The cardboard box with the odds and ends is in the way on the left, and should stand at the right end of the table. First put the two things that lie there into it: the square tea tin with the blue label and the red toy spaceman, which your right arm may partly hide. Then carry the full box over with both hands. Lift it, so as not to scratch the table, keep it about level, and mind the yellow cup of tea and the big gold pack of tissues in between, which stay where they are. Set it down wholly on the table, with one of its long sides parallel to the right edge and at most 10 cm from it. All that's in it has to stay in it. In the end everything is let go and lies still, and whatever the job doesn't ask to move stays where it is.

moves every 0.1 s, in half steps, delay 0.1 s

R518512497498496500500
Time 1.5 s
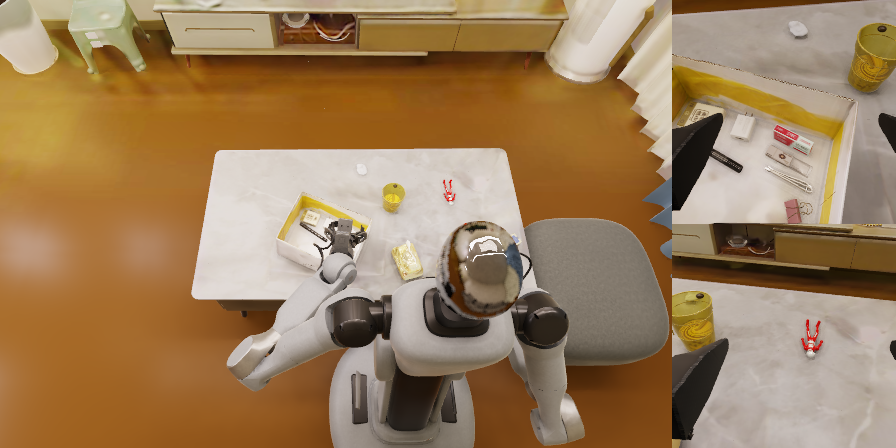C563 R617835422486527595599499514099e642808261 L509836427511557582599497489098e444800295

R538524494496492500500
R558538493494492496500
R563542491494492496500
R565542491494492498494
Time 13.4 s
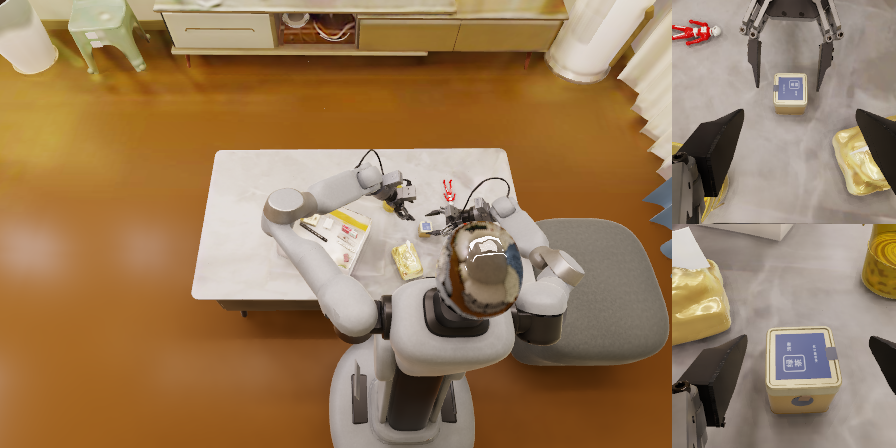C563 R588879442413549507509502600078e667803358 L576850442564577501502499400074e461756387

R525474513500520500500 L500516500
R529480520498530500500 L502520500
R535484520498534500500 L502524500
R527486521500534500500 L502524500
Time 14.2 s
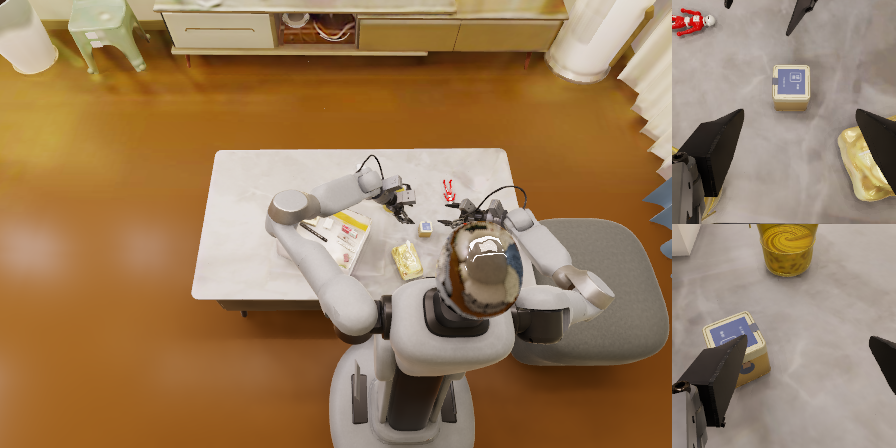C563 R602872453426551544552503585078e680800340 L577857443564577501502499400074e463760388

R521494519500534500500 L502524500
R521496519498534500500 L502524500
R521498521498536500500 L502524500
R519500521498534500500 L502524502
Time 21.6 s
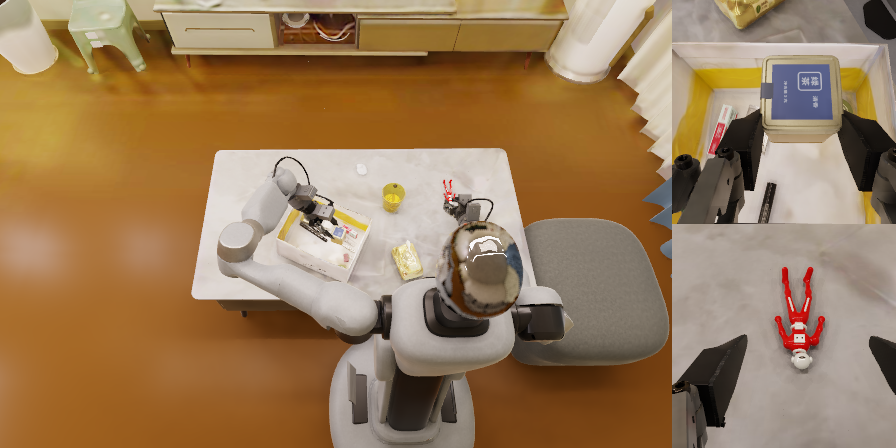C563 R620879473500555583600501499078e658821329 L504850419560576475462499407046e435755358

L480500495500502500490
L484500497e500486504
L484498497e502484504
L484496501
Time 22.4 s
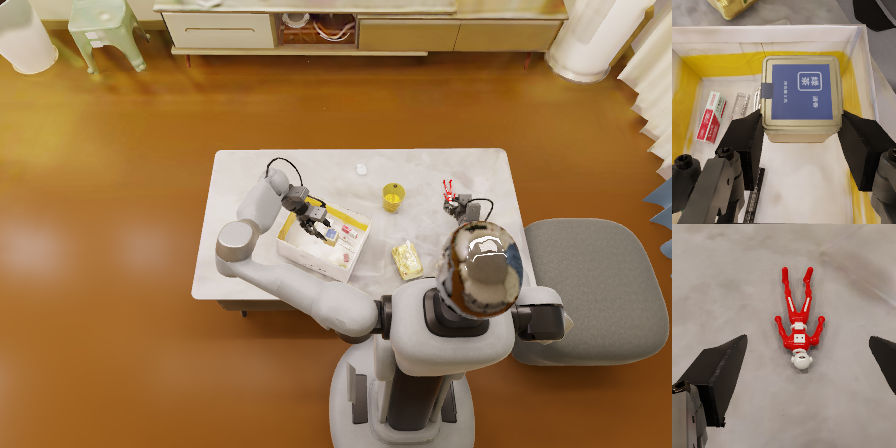C563 R620879473500555583600501499078e658821329 L497851417559576474460499408046e434753358

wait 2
R499514514 L500520502
R501530528 L500540502
R498542538 L500560498
R500548542 L498566500
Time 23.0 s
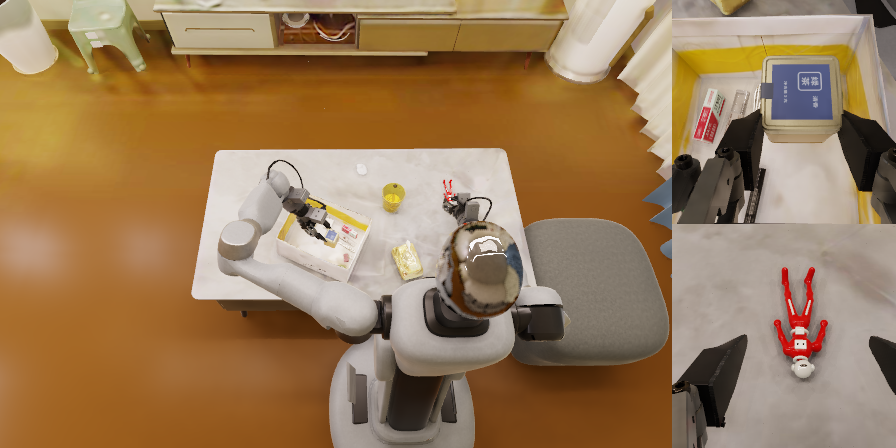C563 R620882477500555584600502499078e656821332 L498856418559576474460500408046e435755359

R500544538 L498568502
R502538530 L498566502
R501530524 L498566502
R501524520 L496568500
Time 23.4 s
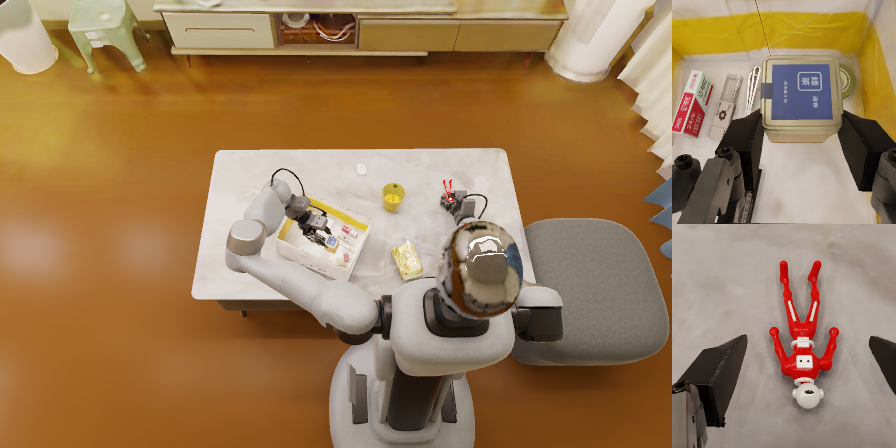C563 R620890484500555583600502499078e651822339 L498869418559576473460500409046e439760364

R499518516 L496558500
R499518516 L496548500
R497512510498500500460 L498536504
R498506504498500500460 L498532502e508530498
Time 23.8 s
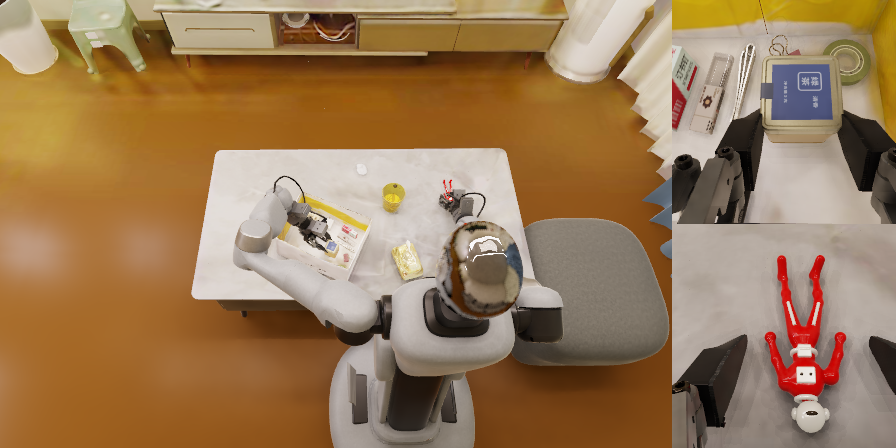C563 R620894487500555583600501498073e649822343 L498880418559576473460499408046e442766367

R498500502500500500460 L498528502e506528496
R498500500500500500460 L500526500
R496500500500500500460 L500514500500500500520
R496500500500500500460 L500506502500500500520
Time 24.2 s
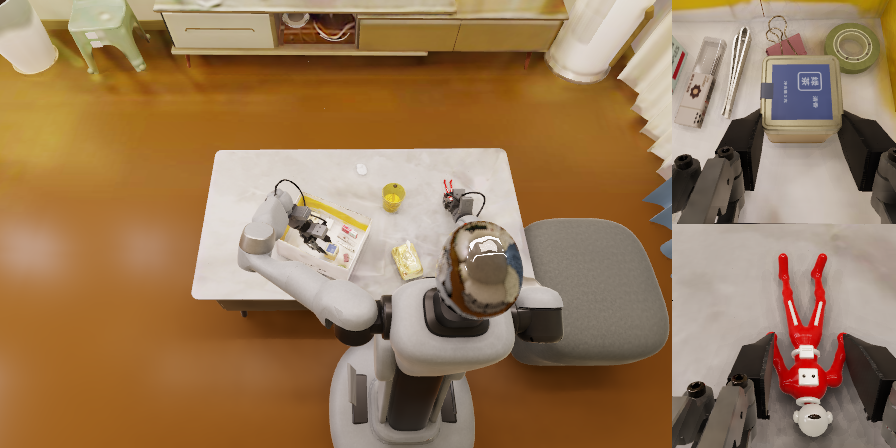C563 R620894488501556583600501498044e648822344 L497885418559576473460499408046e444771367

R494476498500498500460 L500502502502500500517
R492452496500496500490 L502502500500500500505
R481418489502484502490 L502478500
R469400480502472502490 L500456500e477486477
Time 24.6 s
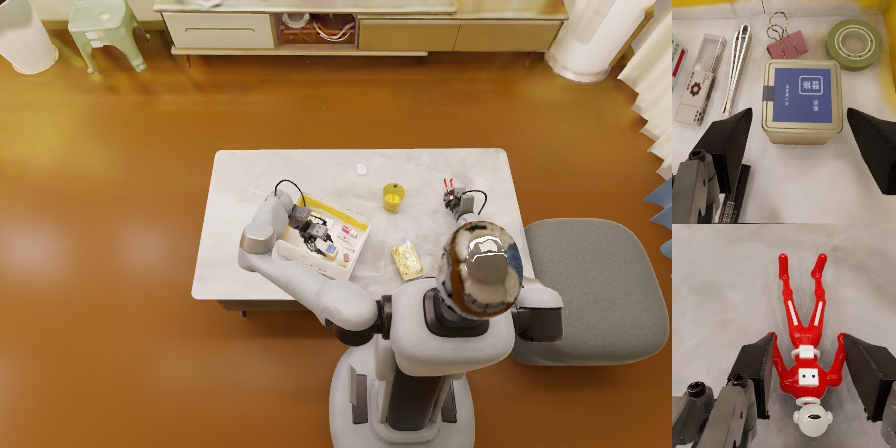C563 R619888486498557582600501501044e652820342 L497885418559576473460499409064e443770367

R465394474504464500490 L500422504e466470466
R457396472504462500490 L504404500
R463426472502466500490 L506406502
R465448476502470502490 L510418503
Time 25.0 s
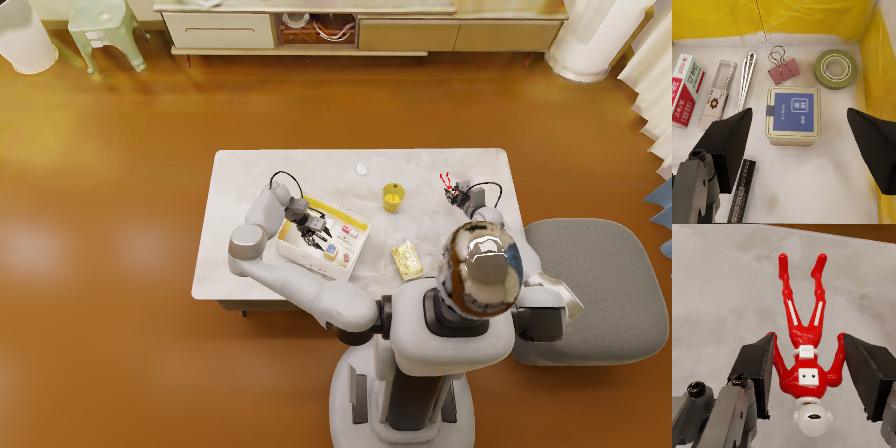C563 R613870481478556580597501526044e666814339 L496869418559577473460498408064e438765362

R471462476500474500490 L508426500502500500500
R469468474500470500490 L522432505502494500500
R463470472502464500490e545452514 L538436510500490502500
R481482483502478498490e531464514 L532462506
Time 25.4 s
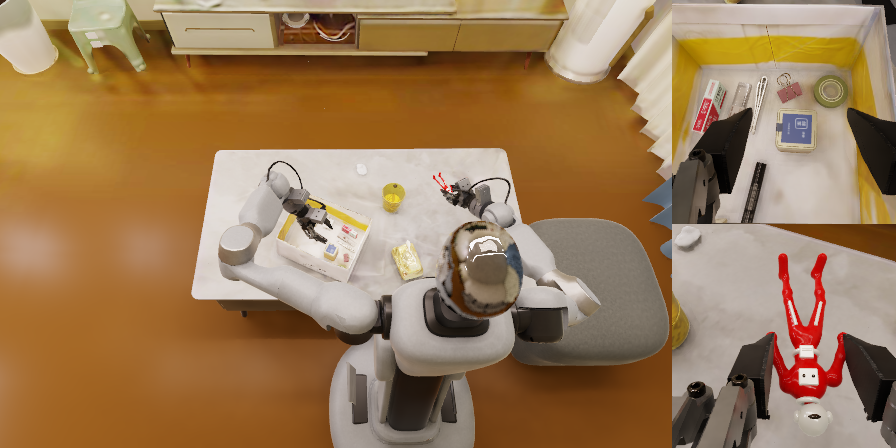C563 R606862475461556573589502546044e674807339 L498855419559577476463498407064e435758357

R479490481500476498490 L541478512502494500500
R464492470500466500490 L553486515500486504500
R471494472500464500490 L567486518502486504500
R472498470500462500490 L569488518502486502500
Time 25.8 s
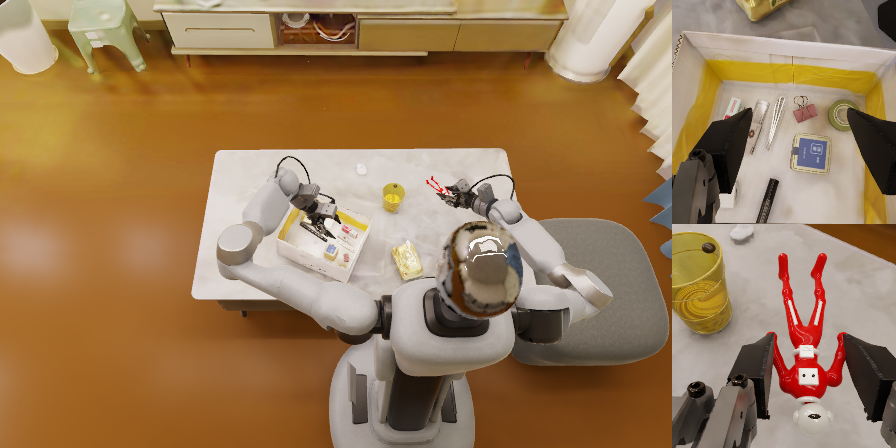C563 R600860469446555563576502564044e679800343 L507851422559578481471498404064e434756357

R472498470500462498490 L567492516502484502500e507490514
R473498473500464498490 L569490518502484504500e509492517
R471498472500464500490 L569492516500486504500
R471500472500464500490 L569492516500486502500
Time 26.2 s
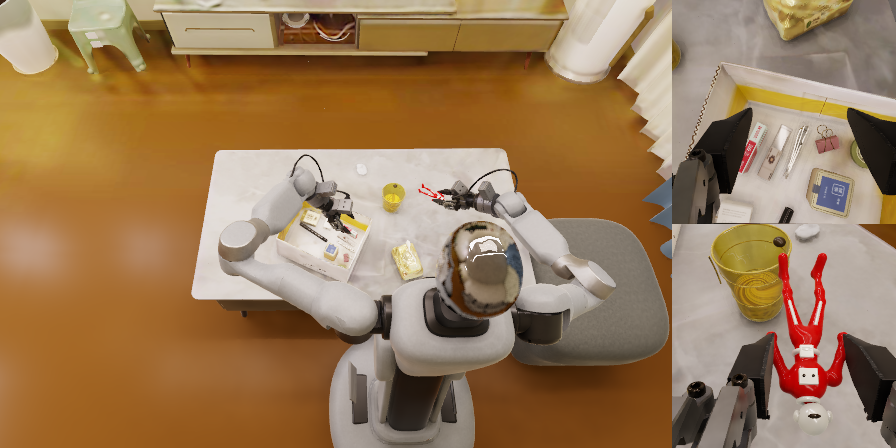C563 R593859462430555545555501583044e680796348 L520849427559580489484498401064e436755360

R471500472500462500490 L565492515500484504495
R471498474500462500490 L567492516502484504495
R473498475500464498490 L569490518502486504500
R471498474500464498490 L567490516500486504500
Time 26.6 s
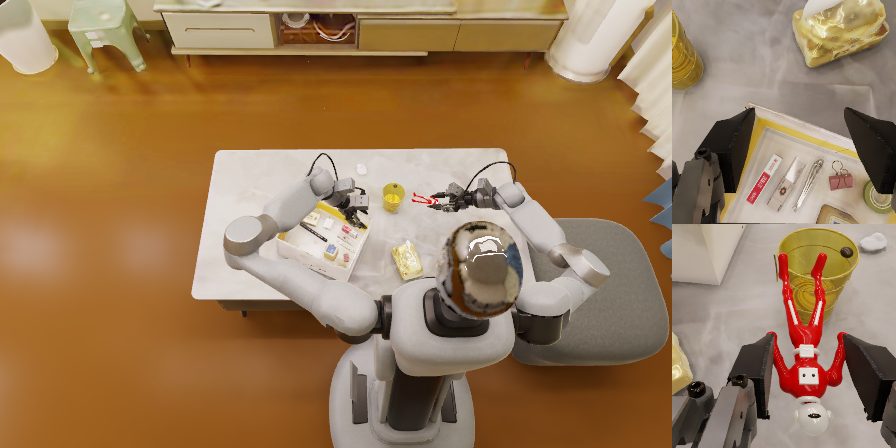C563 R587858455420555524529501596044e677794356 L534848432557582496496498400060e438756364

R469498472500464500490 L567490518502484502500
R469500472500464500490 L567492518502484502500
R470500470500462500490 L567494514500484504500
R469498474500464500490 L563494513500486504500
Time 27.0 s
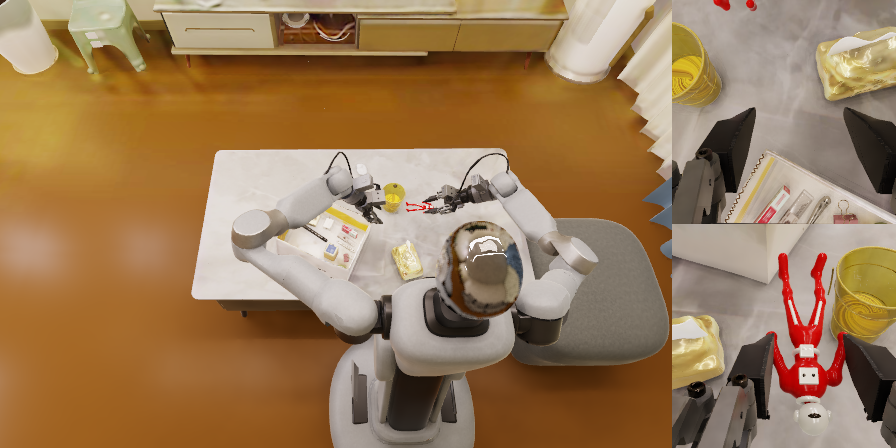C563 R581858448417555501502501600044e671793365 L547847437555584504509499400060e443757370

R483500487500480498490 L540496506500492502500
R488500491500486498490 L532498506500494502500
R489500485500484500490 L534498510500490502500
R485498487500486500490 L538496508500492502500
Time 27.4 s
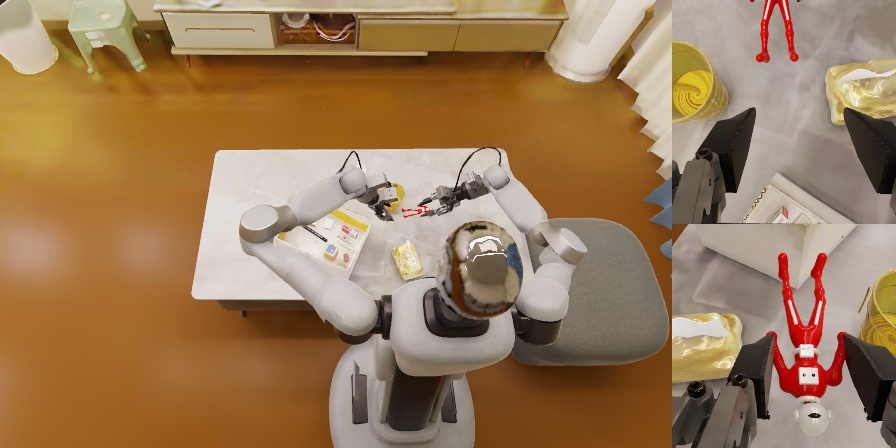C563 R577857444418556487485501599044e665791372 L555846439553585508517499401060e447758375

R491502489500488500490e491480524 L526500505500494502500e517484521
R494500496500494500490e499478518 L522498505500494502500e517474519
R500504500 L516498507
L516498503502498502500
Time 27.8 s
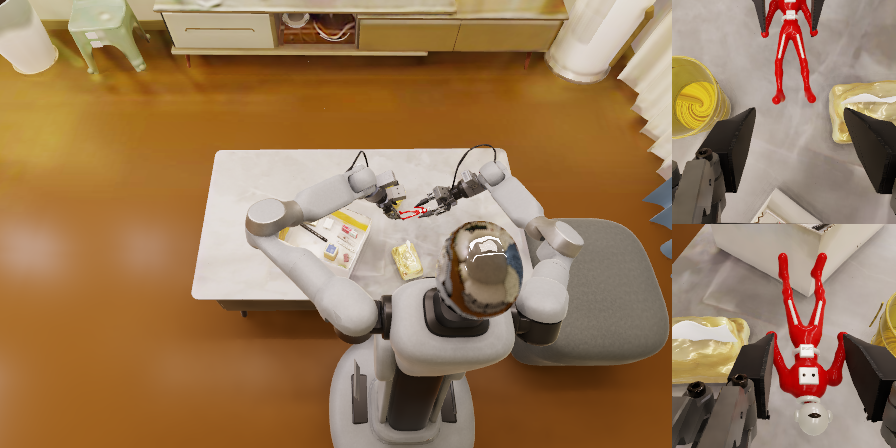C563 R575857443419555482479501598044e663789376 L561845441551585510522499402060e451756379

L514500503500496500500
Re504484508 L514498503500496500500e513472515
Re505480510 L514500503e517462519
R504504498 L508498506502498502500
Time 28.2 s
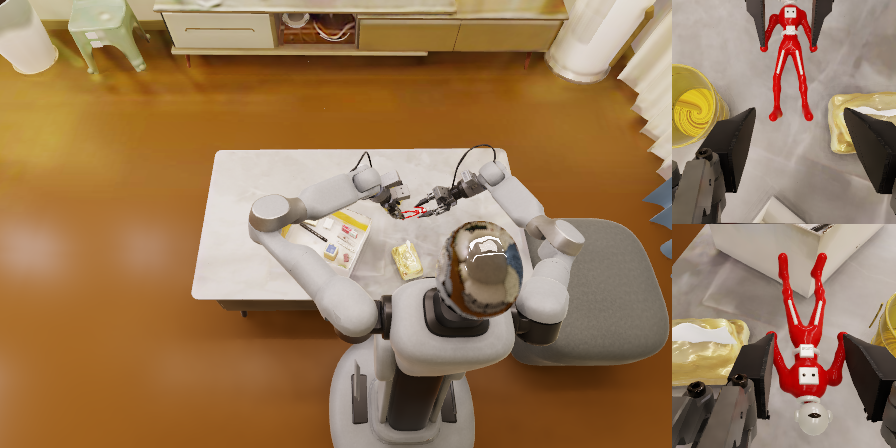C563 R575857443418555482479501598044e663788376 L564845441551585511524499403060e453754381

R502502496
Le504490502
Le504490502
hold
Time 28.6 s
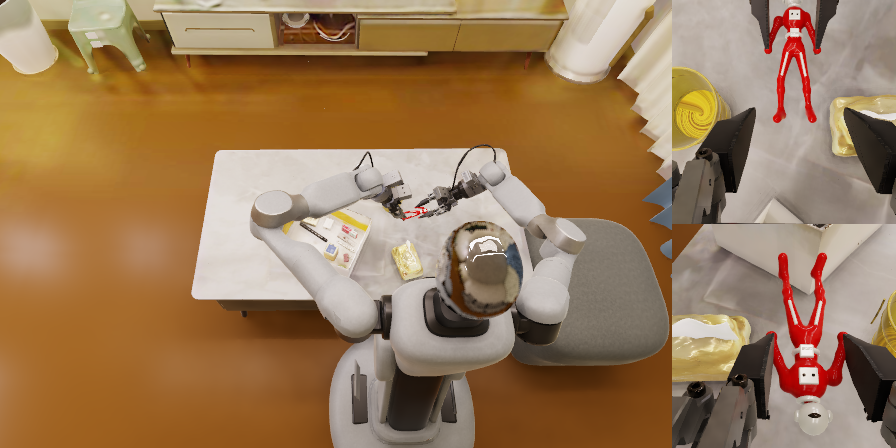C563 R576857443419556482479501598044e664786377 L564845442550586512525499403060e454751382

hold
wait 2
L512516505
L524534507
L524546503
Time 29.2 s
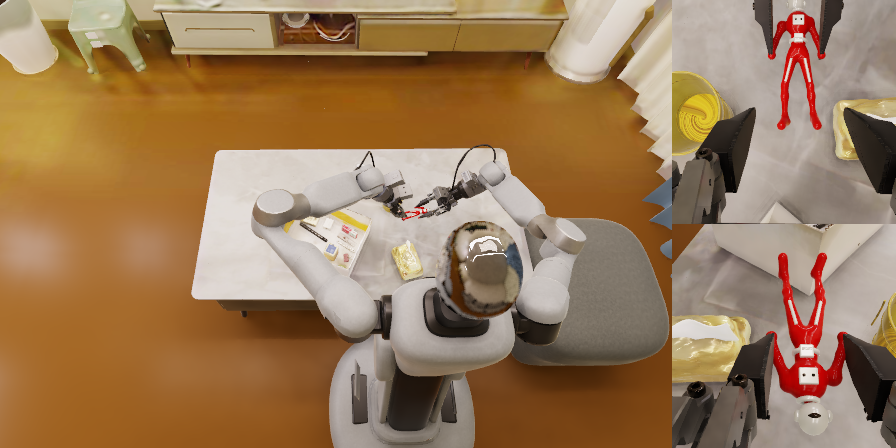C563 R575857442419556482479501598044e664786377 L566847443550585513525500403060e456751384

L520544505e533496524
Re501484510 L516536507e531486524
Re501482510 L508526508
R504504500 L506522508
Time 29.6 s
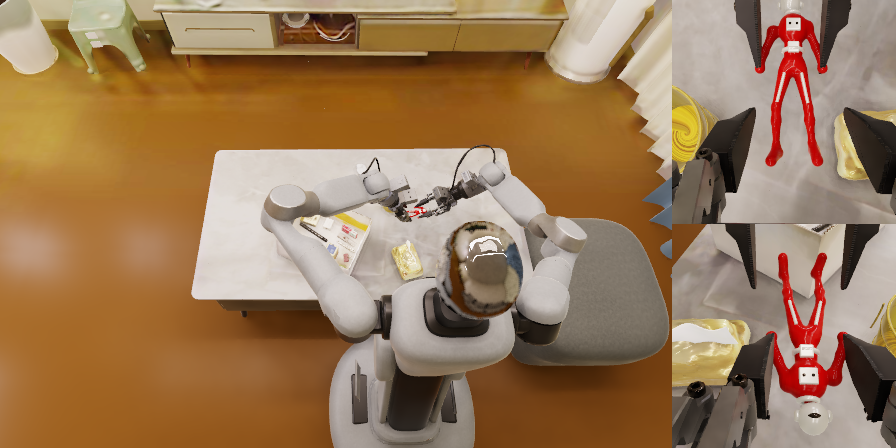C563 R575857442418555482479501598044e664785377 L571855443551585512525499403060e462752388

L510524505
L506516500500500502460e517488511
L500508500500500502460e514478509
Re500488508 L498500504502500500460
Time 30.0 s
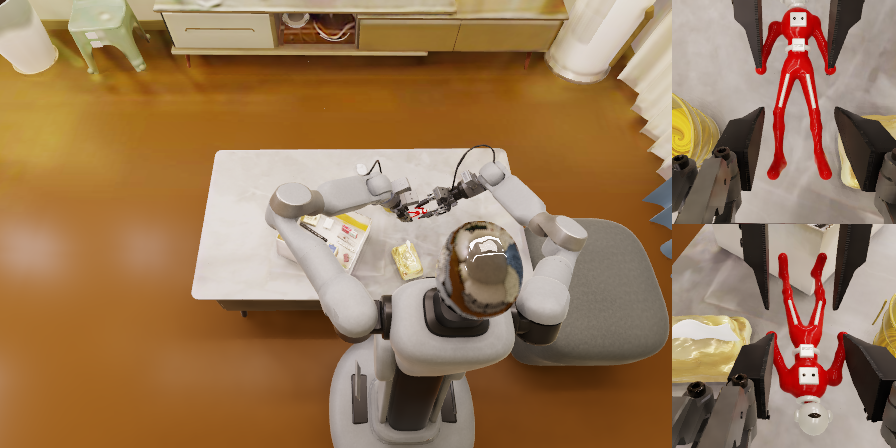C563 R575857442419555482479501598044e665784378 L573858444550586512525499403039e465752390

Re500488508 L498502502500500500470
L498502502500500500474
L498502502500500500474
R502498500500498500526 L498502500500500500474
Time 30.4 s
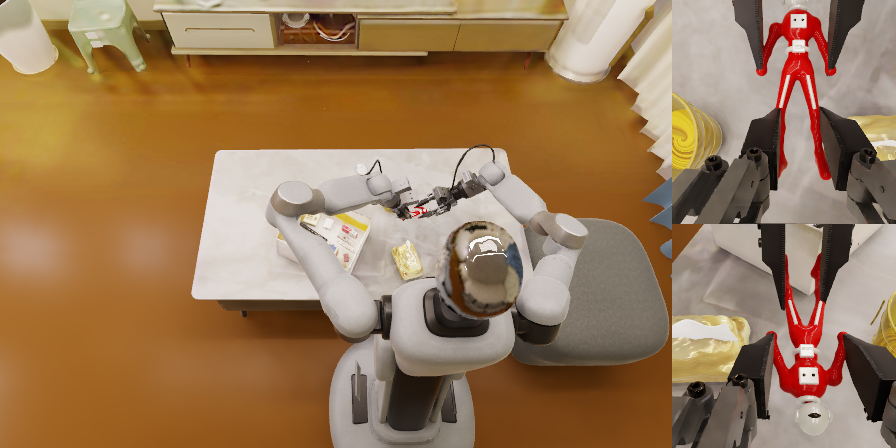C563 R575857443419556482479501598044e665783379 L573858444550586512525500403026e465750390

R502498500500500500526
R504496500500500500522 L474500495500496500490
R508494500500500500507 L452496489500492500490e469478480
R510494503 L439496487500486500490e457474472
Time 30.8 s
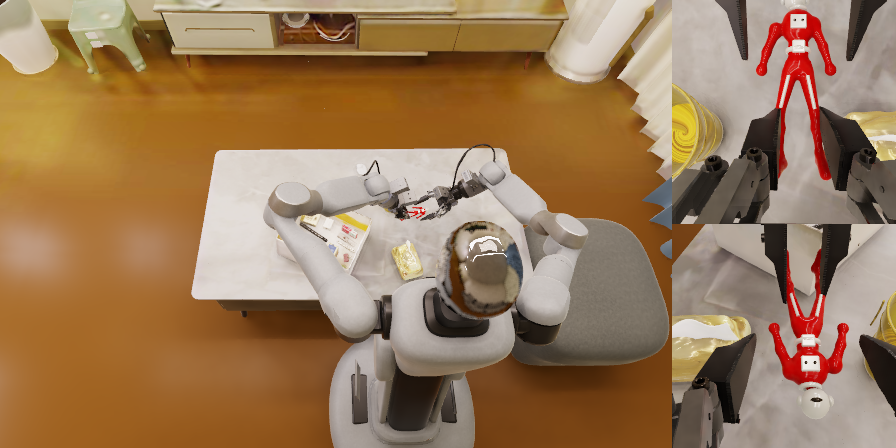C563 R576857443419555482479501598068e665782379 L569858444550585514527500404026e463750388

R512492505e506482506 L439494485500484500490
R510490505e508478506 L437498481498474500490
R512496505498502496500 L439498483498468502490
R500496504496504496500 L447500479498466500490
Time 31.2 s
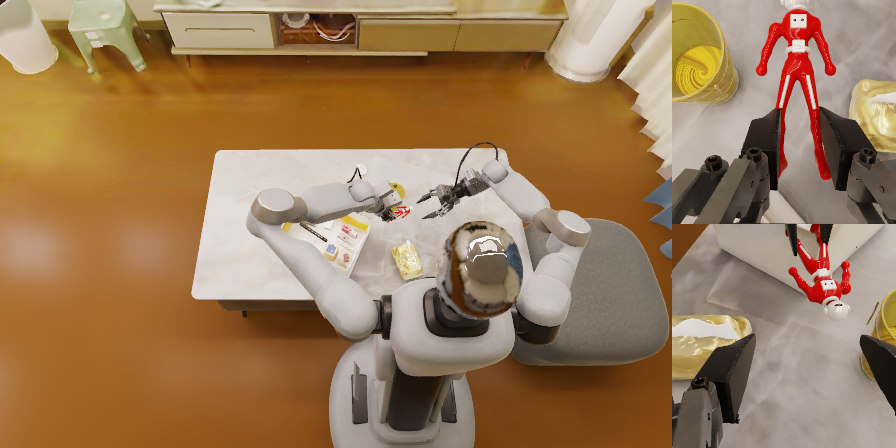C563 R578855443419555482479501598068e666780379 L555857443547586522543500410026e453747381

R488492505496506498500 L453502481498464498490
R474494507496508498500 L453504481498466500490e472496468
R464498506496510498500 L455500484500466500490e477490475
R456498504496510496500 L457498488500464500490
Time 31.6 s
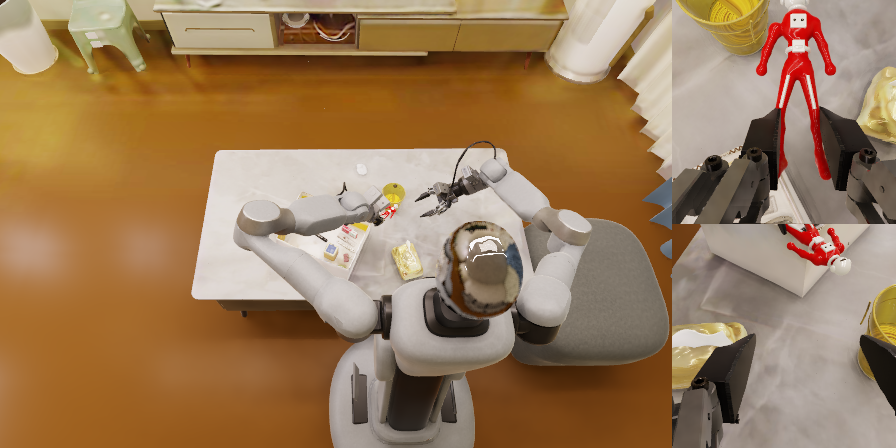C563 R574854445419557485485505599068e666779380 L543857442539586534566500425026e445748373

R454500502494510496500 L457500484498464500490
R454500500494510498500 L461502484500466498490
R456498502494512498500 L461502486500464498490
R456500502494510496500 L459502486498464500490
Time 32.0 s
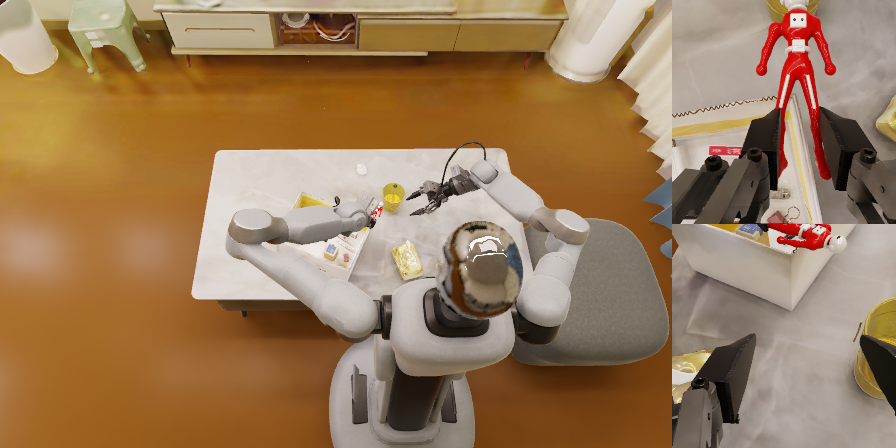C563 R566854447419558490494509599068e665779380 L532857440528586544584500446026e440749368

R454498502494510496500 L461500488500464500490
R454498504494512498495 L460500490500464500490
R456498504494510498495 L463502486498466498490
R456498504494510498500 L462500490500464498490
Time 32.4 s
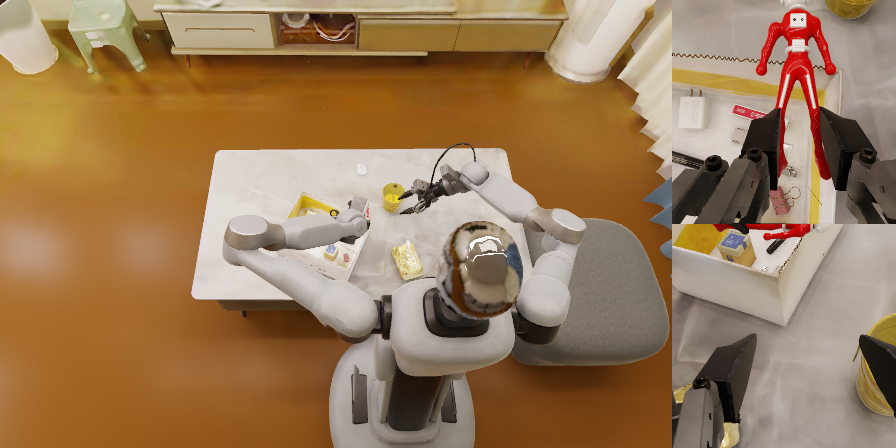C563 R557854448421560494503513599066e663780382 L521857439515586549596500472026e438752365

R456498506494512496500 L458502490500462500490
R456498504494512496500 L460502490500464500490
R454498502494510498500 L460500490500464500490
R454498502494510498500 L460502490500464500490
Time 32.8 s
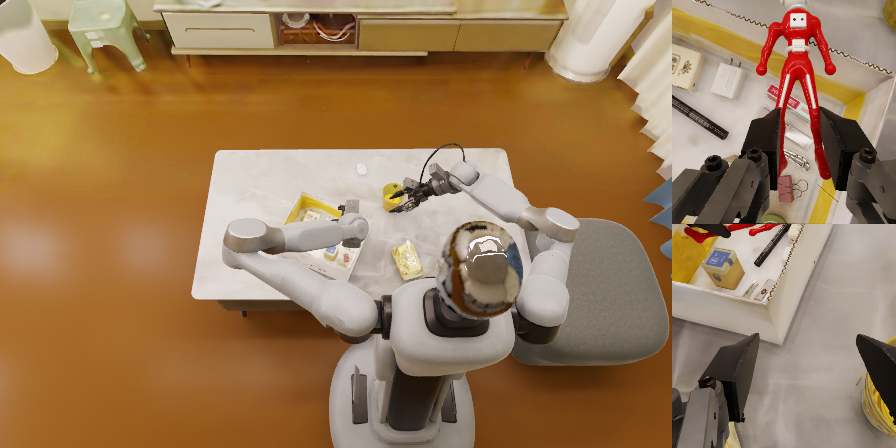C563 R548854449422563498512517598064e659781383 L511857437500586552600500500026e438754363

R456498504494512496500 L460502490500464498490
R456498504494512498500 L458502490500464498490e496520492
R454498504494510498500 L456500492500464500490e498520494
R456500504494510496500 L456502490498464500490
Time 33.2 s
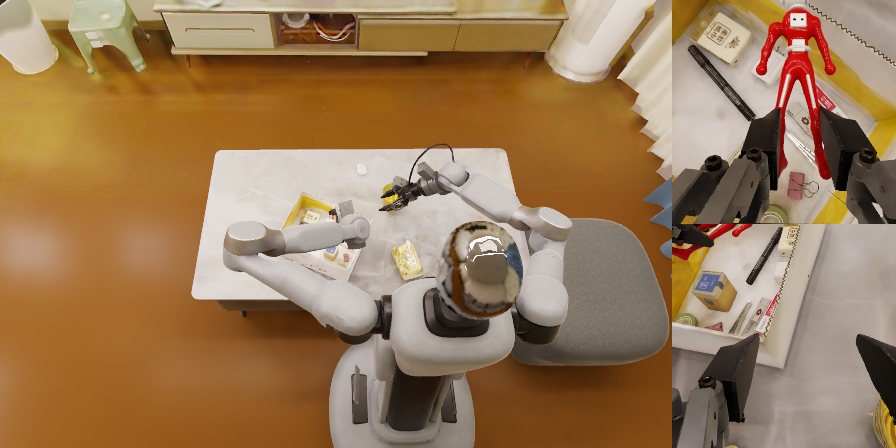C563 R539853450424565502521521596064e655783385 L501857435486585550596500527026e437757363

R456498506494512498500 L454502494500462500490
R458498506494512498495 L454502496500462500490
R458500504494510496495 L452502493500464500490
R456498504494510496500e471494516 L448502493500462500490
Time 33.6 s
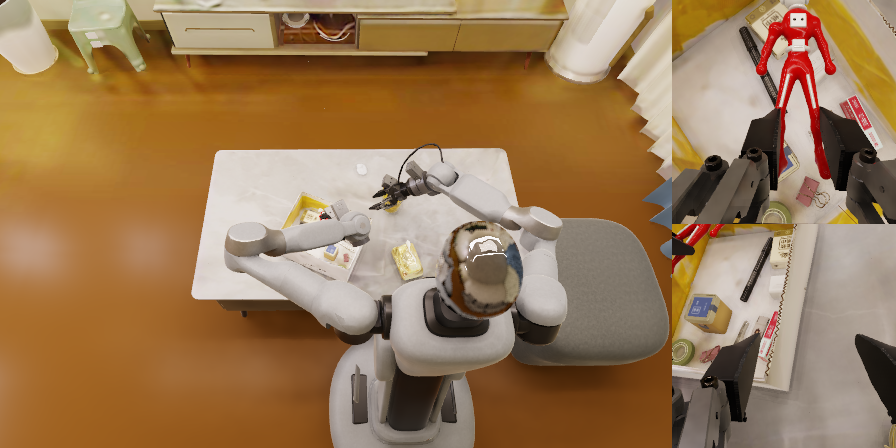C563 R530853452426567506529524592061e649785387 L491858432473586544585500553026e438759363

R458498506494512498500e473488517 L448504491500462500490
R480502505498506496500 L468502498500478500490
R484504503498504496500 L472500497500484500490e502482506
R482504505496508498500 L466500494500478500490e502478508
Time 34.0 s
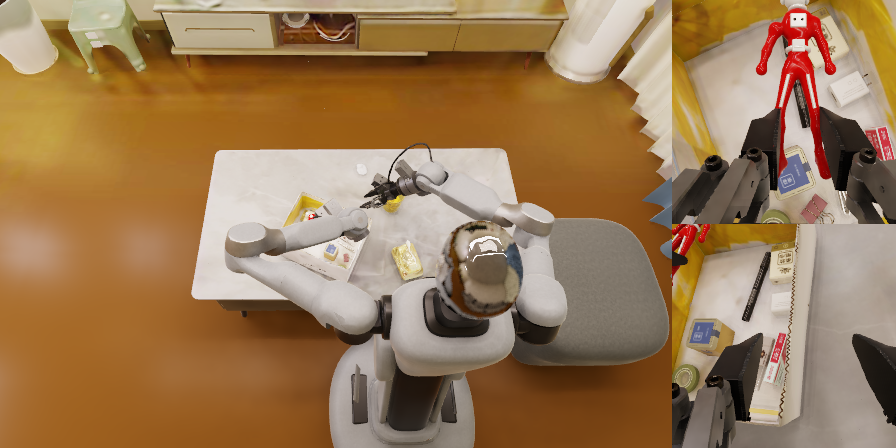C563 R523853453428569508535527590059e644783389 L482858430464586537572500570026e438759363

R476498503496506500500e485482515 L468498500502480500490
R484502501498504498500e491470518 L478500501500486500490
R494504506 L480500499500488500490
R494504502500502498500 L482500501502490500490e504484506
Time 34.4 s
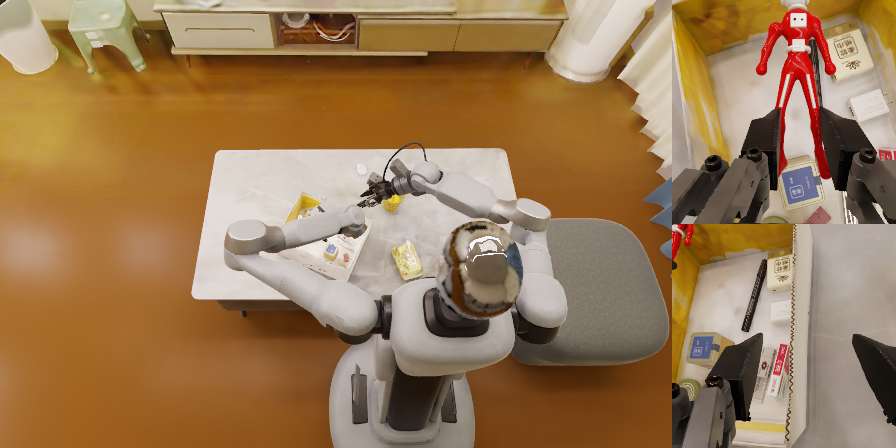C563 R519853453428569510539528588059e642781392 L477858429460586532562500578026e438756363

R494502502 L482500497500490502490e504480508
R494502502498504498500e493472514 L482498501500490502490
R492502502e493464518 L484500501500490500490
R496504504 L484500499500490500490
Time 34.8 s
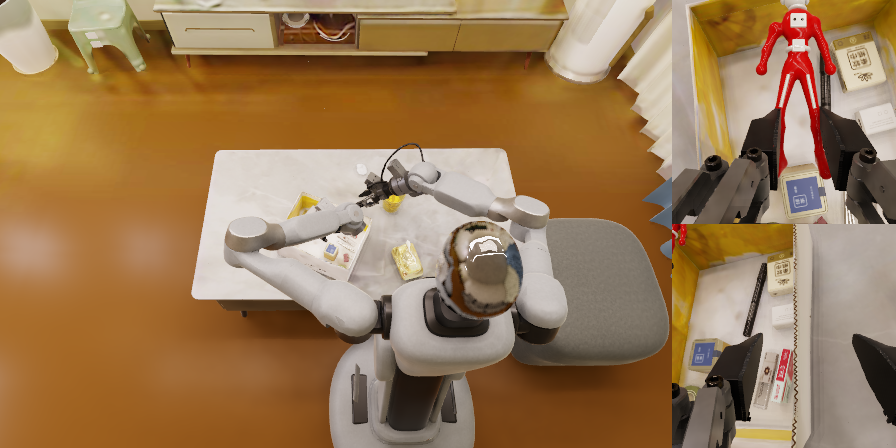C563 R517853453429569511541529586059e640779393 L473858428458586529557500582026e438754364

R500504502 L488500499
L494500502e500488502
Le502488502
L500498504
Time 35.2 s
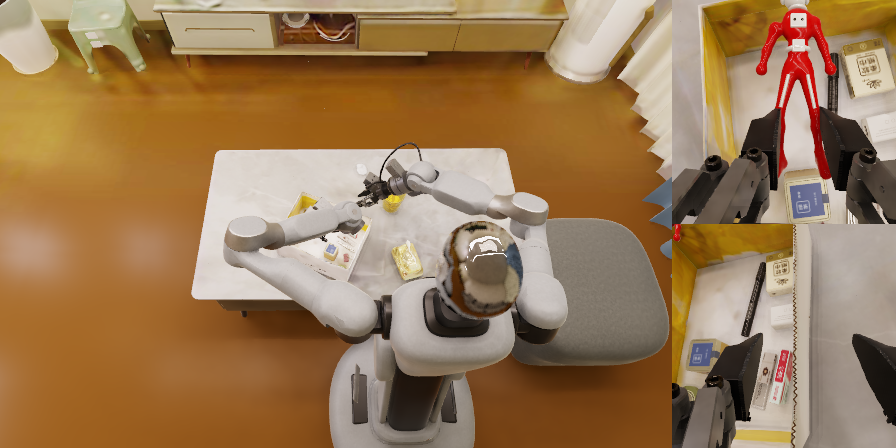C563 R517853454429570511541528587059e640776394 L472858427456586527553500585026e438753364

hold
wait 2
L500522502
L500542502
L498560496
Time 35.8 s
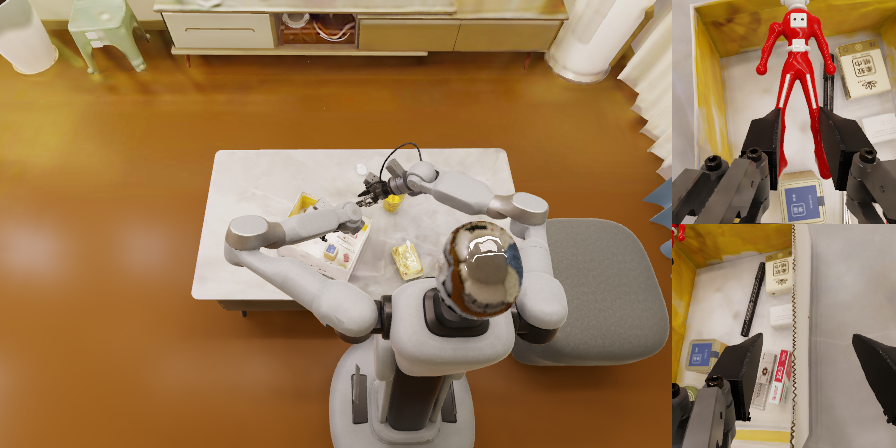C563 R517853454430570511541528587059e640776395 L472860428457586528554499584026e439754365

Re497472512 L496566498
Re497464514 L496568498
R502504500 L494568498
R498504498 L496568500
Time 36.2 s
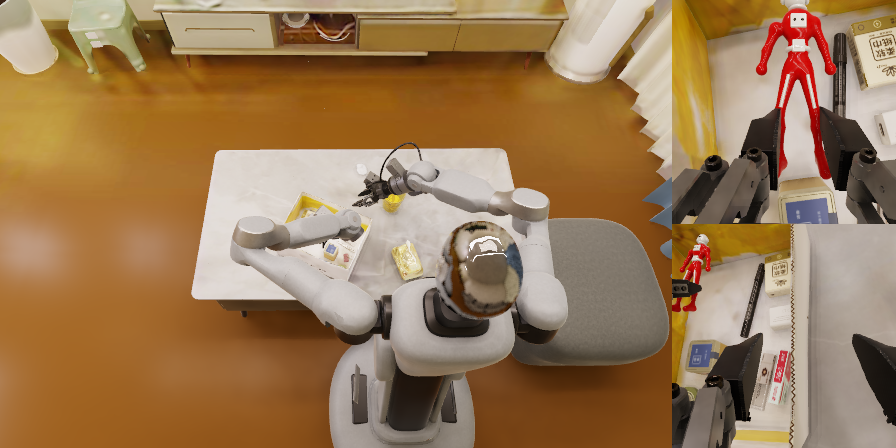C563 R517853454430570511542528586059e639772396 L472873428457586528554499584026e442760368

L494568498
Re496476508 L494558498
Re495470510 L494550498e506542492
L496538500e503538488
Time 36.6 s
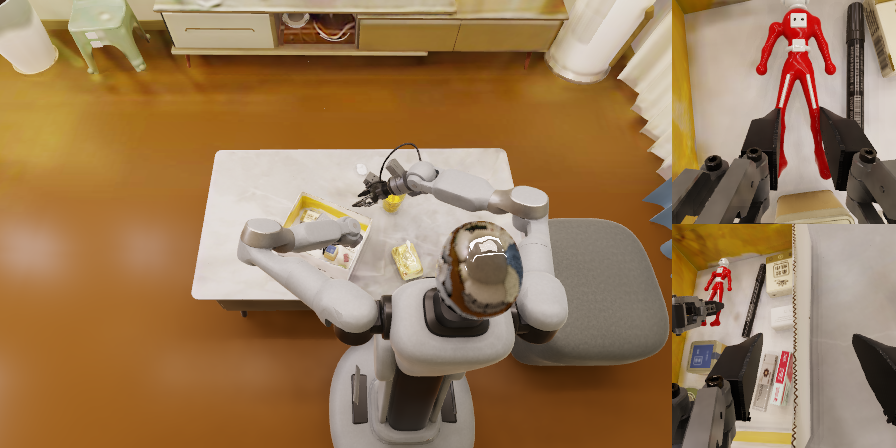C563 R517853454429570511542529586059e639770397 L472886428457586528554499584026e445767370

L496532494
L498526498
Re496482506 L500526500
Re496478508 L498518500500500500521
